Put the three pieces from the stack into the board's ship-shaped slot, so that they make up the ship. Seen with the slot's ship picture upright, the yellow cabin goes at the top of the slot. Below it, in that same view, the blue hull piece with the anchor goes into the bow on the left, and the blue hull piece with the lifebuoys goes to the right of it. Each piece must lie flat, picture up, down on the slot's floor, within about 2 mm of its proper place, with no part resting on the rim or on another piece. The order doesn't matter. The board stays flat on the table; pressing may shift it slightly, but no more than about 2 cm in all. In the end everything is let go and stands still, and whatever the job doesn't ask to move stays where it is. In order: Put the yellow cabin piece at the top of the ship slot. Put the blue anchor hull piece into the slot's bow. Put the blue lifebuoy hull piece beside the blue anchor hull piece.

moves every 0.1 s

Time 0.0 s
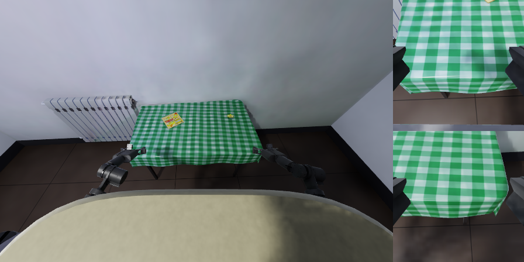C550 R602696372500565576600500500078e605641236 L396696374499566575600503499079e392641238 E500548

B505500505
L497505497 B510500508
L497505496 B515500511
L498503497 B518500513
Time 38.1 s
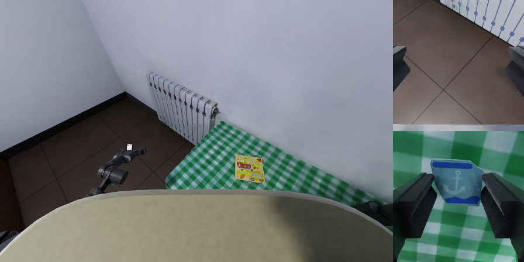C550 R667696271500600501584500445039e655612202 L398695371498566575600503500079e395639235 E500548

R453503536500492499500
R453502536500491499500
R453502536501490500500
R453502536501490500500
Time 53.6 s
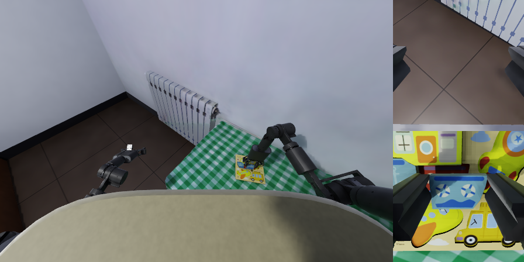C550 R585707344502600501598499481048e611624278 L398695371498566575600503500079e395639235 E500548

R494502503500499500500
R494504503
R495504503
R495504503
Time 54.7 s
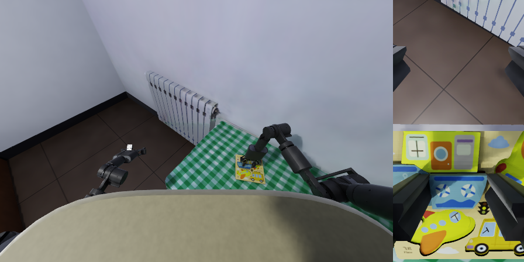C550 R582709345501600501598499482048e609623280 L398695371498566575600503500079e395639235 E500548

R499502500
R499502501
hold
hold
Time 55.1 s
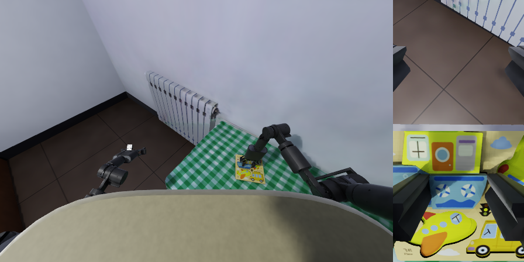C550 R582710346501600501598499482048e608623280 L398695371498566575600503500079e395639235 E500548

hold
hold
R500500500500499500514
R500500500500499500514
R500500500500500500512
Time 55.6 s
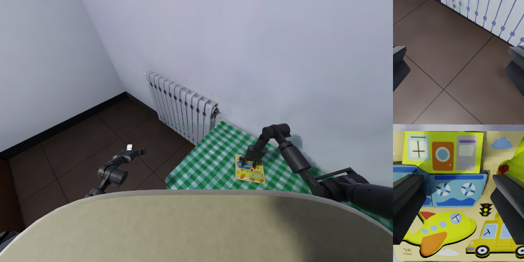C550 R582710346502600501599499483058e608623280 L398695371498566575600503500079e395639235 E500548

hold
hold
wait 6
R500496500
R500492500
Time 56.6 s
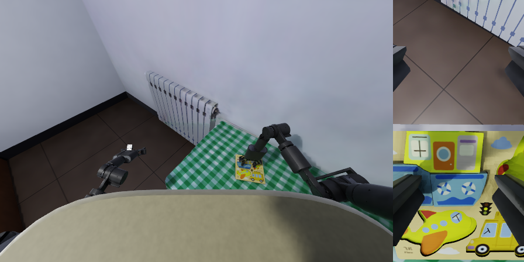C550 R582709346502600501599499483060e608623280 L398695371498566575600503500079e395639235 E500548

R500482500
R500474500
R500473500
R500476500
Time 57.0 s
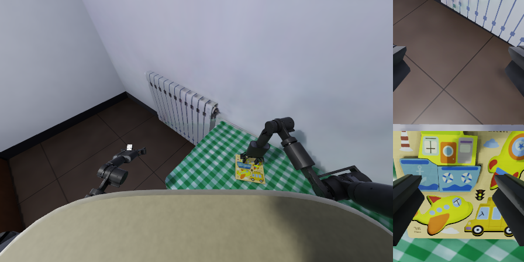C550 R582699346502600501599499484060e610622282 L398695371498566575600503500079e395639235 E500548

R500483501
R500490501
R500496500
hold
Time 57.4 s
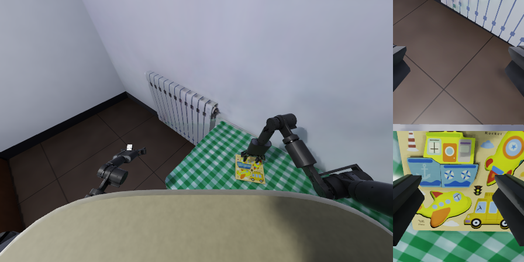C550 R582695346502600501599499484060e610621283 L398695371498566575600503500079e395639235 E500548

hold
hold
hold
hold
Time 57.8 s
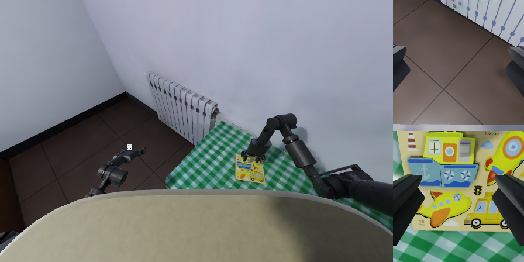C550 R582695346502600501599499484060e610621283 L398695371498566575600503500079e395639235 E500548

hold
hold
hold
hold
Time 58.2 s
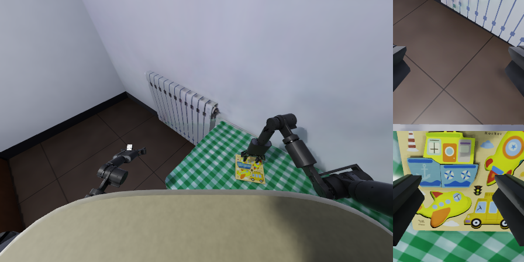C550 R582695346502600501599499484060e610621283 L398695371498566575600503500079e395639235 E500548

hold
hold
hold
hold
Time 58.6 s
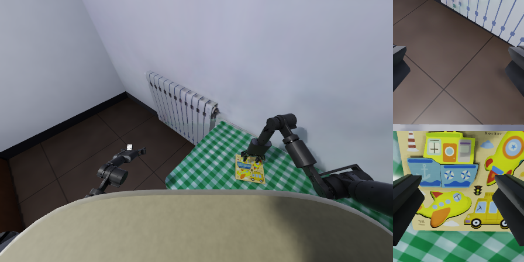C550 R582695346502600501599499484060e610621283 L398695371498566575600503500079e395639235 E500548

done
